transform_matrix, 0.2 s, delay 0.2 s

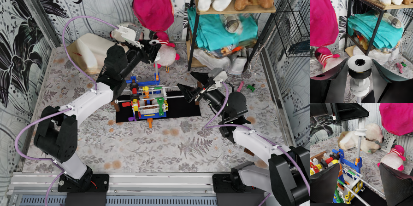R 325 -103 275, 69 69 22, 71 -70 -1, 71. L 456 18 326, 79 -60 11, -61 -77 18, 40. Camera -157 -10 963, 49 3 -87, 1 -100 -3
right matrix: -0.147 0.713 0.686 0.325 -0.166 -0.701 0.693 -0.103 0.975 -0.012 0.222 0.275; gripper: 0.071
left matrix: 0.026 -0.609 0.792 0.456 0.213 -0.771 -0.600 0.018 0.977 0.185 0.110 0.326; gripper: 0.040

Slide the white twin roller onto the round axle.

right matrix: -0.147 0.713 0.686 0.325 -0.167 -0.701 0.693 -0.103 0.975 -0.012 0.222 0.275
left matrix: -0.003 -0.616 0.788 0.451 0.204 -0.771 -0.603 0.017 0.979 0.159 0.128 0.316; gripper: 0.038
